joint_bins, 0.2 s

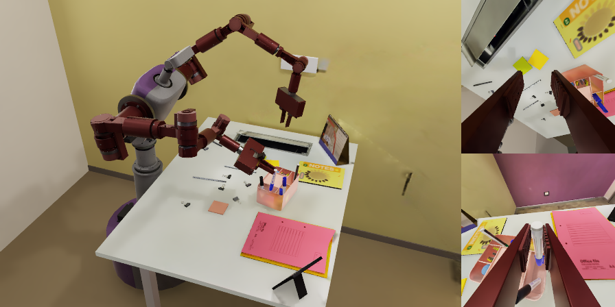R joints 36 86 -17 -99 31 82 113, 593 -66 214, 89 6 -46, 0 -99 -12, 13. L joints 118 -85 -97 -59 7 -72 125, 559 284 257, -12 -4 -99, 79 -60 -8, 33. Camera 918 -1470 1279, -29 77 -56, 94 35 0

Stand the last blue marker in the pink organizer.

124 130 125 129 123 128 131 17 128 128 128 128 128 128 128 91
